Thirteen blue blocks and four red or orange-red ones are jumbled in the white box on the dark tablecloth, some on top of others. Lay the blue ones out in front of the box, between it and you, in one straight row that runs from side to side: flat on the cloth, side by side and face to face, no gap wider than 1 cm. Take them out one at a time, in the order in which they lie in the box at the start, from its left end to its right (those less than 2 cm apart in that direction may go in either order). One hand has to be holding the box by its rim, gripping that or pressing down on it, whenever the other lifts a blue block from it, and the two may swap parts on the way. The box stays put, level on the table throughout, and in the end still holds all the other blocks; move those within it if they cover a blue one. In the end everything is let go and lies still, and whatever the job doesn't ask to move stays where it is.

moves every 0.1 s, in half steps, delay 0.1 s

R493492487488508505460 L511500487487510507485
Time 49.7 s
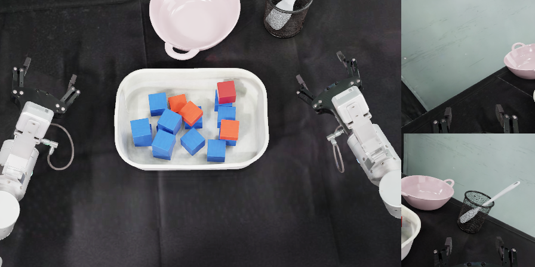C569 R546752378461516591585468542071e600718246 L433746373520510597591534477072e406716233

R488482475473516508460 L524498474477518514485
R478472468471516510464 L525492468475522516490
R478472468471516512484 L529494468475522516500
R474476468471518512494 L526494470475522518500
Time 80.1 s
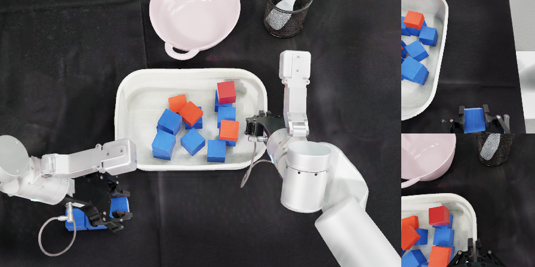C569 R522762360487576564599515503004e578726254 L465761318559580499513490401030e384678257

L499524492500512500490
L498520494
L500518498
L500518498
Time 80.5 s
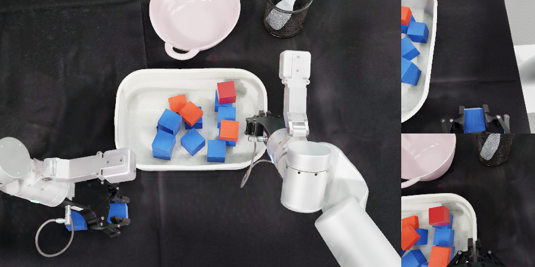C569 R522762360487576564599515503004e578726254 L464766317559580496508490401030e385679259

L500516498
L500516498
L500516500
L500510500500500500517
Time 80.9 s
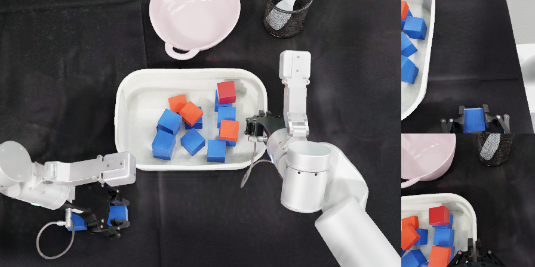C569 R522762360487576564599515503004e578726254 L464768317559580496508490401030e386680259

L502504500500500500517
L502504498500500500514
hold
hold
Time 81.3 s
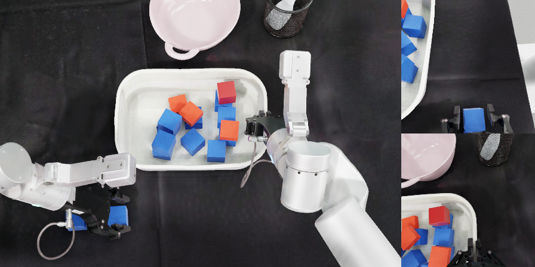C569 R522762360487576564599515503004e578726254 L464769317559580497508490401045e385680259

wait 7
L502468506500494502500
L503438510500488504500
L508428527502478506495
L511440537499468510495
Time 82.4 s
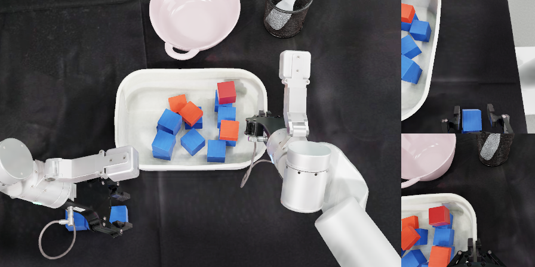C569 R522762360487576564599515503004e578726254 L465761319557582501518489402044e385679258

L518456546499466510500
L524466552499466510500
L532478555499466510500
L536488555499466510500
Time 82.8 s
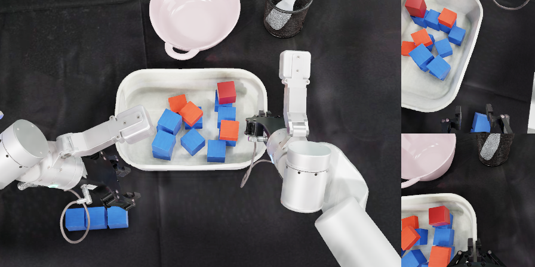C569 R522762360487576564599515503004e578726254 L468754330547587514544491411041e387680261

L536496553497466510500
L534498555497466508500
L534498555497466508500
L534498555497466508500
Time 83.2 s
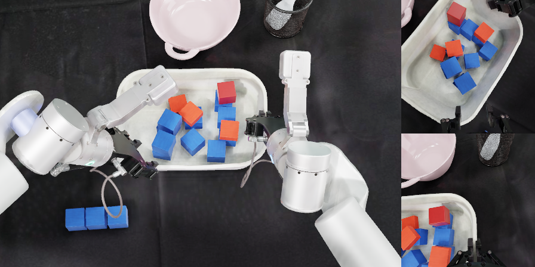C569 R522762360487576564599515503004e578726254 L474754342534591524567494426041e396688269

L536498549498468506500e552508548
L525498542497474508500e545496546
L515494539499480508500
L512494523500490504500
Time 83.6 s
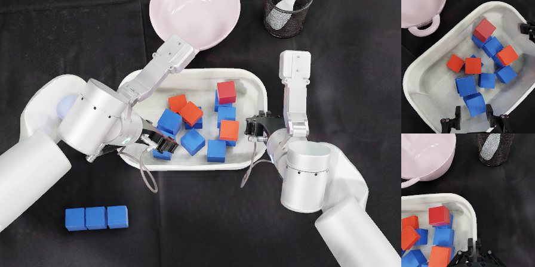C569 R522762360487576564599515503004e578726254 L479754350524593528581497441041e406691276

L513498517500490502500
L509500517500488502500e512476525
L513500515498490502500e508464529
L498494522502492506500
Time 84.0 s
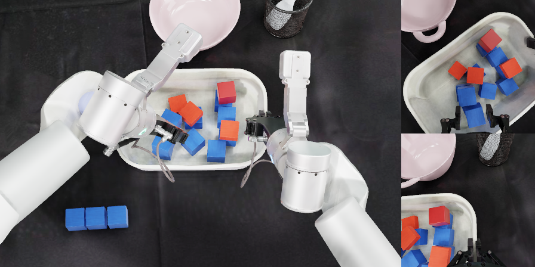C569 R522762360487576564599515503004e578726254 L481755353520594529585498447041e410690280

L505494518502492504500
L507496515500492502500e510474521
L509496517500492502500e510464525
L499494518502494504500
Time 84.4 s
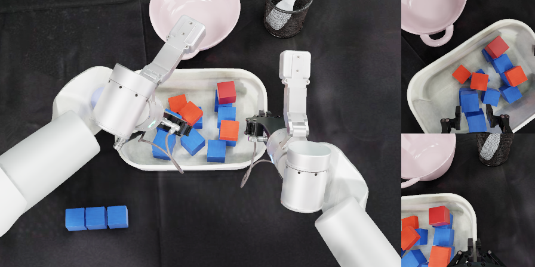C569 R522762360487576564599515503004e578726254 L482755356517594530588499453041e412687283

L501494508
L500496502
hold
hold
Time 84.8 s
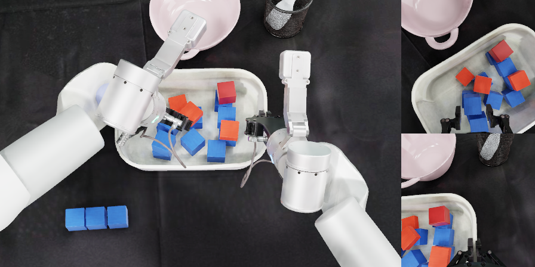C569 R522762360487576564599515503004e578726254 L482754357516594530589500454041e413685285

hold
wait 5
L500510502
L500520504500498500500
L500536500
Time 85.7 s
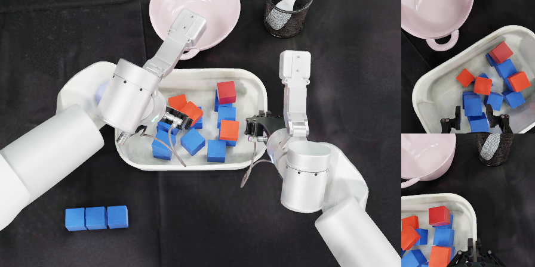C569 R522762360487576564599515503004e578726254 L482755358516594531589501454041e413684285

L502544496e506492506
L502538494e503486510
L496522502
L500510502500500500460
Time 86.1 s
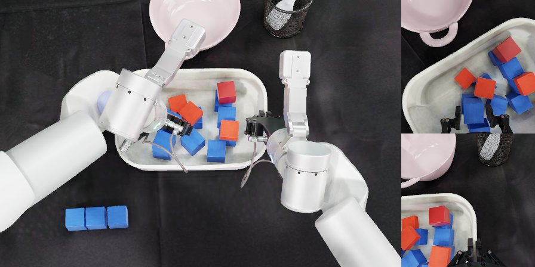C569 R522762360487576564599515503004e578726254 L482762357516594531589500454041e414684286

L502504500500500500460
L502502498500500500472
L502502498498500500472
L502502498498500500472
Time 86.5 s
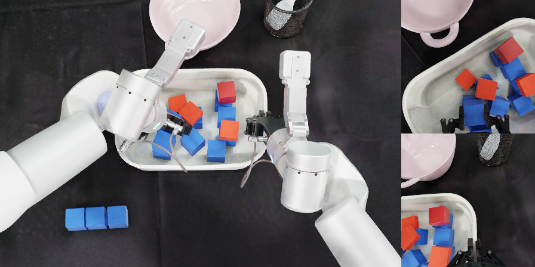C569 R522762360487576564599515503004e578726254 L482762357516594531589500455029e414684286

L502486500
L502470498
L502446502
L498434504e485454511
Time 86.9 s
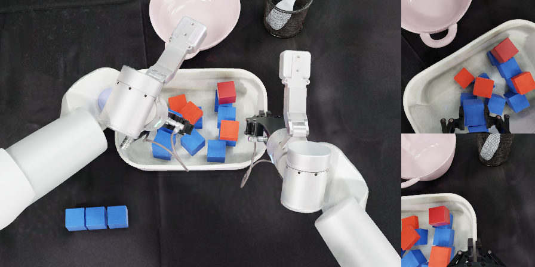C569 R522762360487576564599515503004e578726254 L483757357516594529589499455029e413682286

L498456506e489462509
L493482508
L496502500
hold
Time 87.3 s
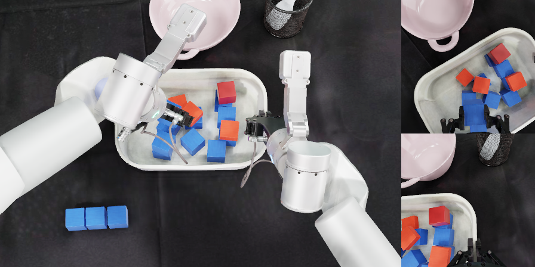C569 R522762360487576564599515503004e578726254 L483751357516594530589500454029e411677287

hold
L492500477500516500490
L486500453500530500490
L476502442500534502490
L479500440500536502490e452460478
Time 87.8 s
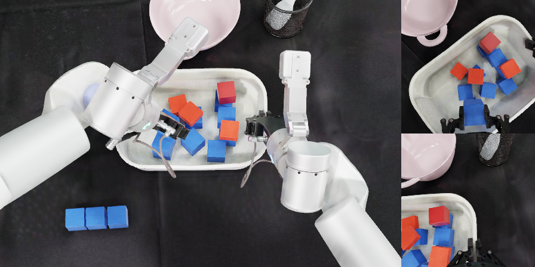C569 R522762360487576564599515503004e578726254 L481751350521594527579500439029e406675284

L479500440500536500490e455450480
L474496446502536502490
L476500444500534502490
L480500442500534500490
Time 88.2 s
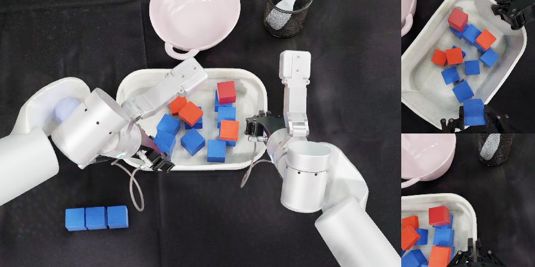C569 R522762360487576564599515503004e578726254 L477752337527594521560500420029e398667280

L478502444500534500490e471454480
L478504444500534502490e477452482
L476512448502536502490
L478522448500536500490
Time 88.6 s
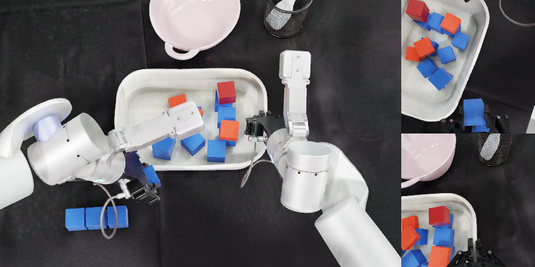C569 R522762360487576564599515503004e578726254 L474753326532594513537501407029e393661276

L479536456498534502490
L483544467500534502490
L489530483500520502490
L492528493498510502490
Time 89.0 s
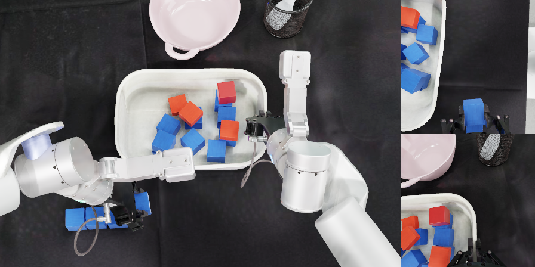C569 R522762360487576564599515503004e578726254 L471760318534594505516500401029e392659275

L496532498500512500490
L494536494500510500490
L495532492498508500490
L498520494
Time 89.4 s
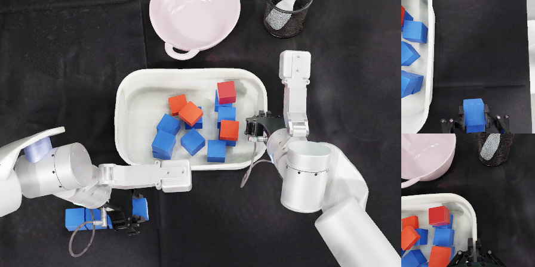C569 R522762360487576564599515503004e578726254 L470766318535594503509500400029e393660276

L498516498
L500516500
L498518498
L500518498
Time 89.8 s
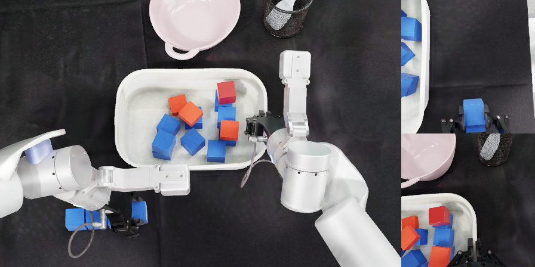C569 R522762360487576564599515503004e578726254 L469768318534594503509500400029e394661277

L498518498
L498516498
L500510498500502500517
L502506500500502500517
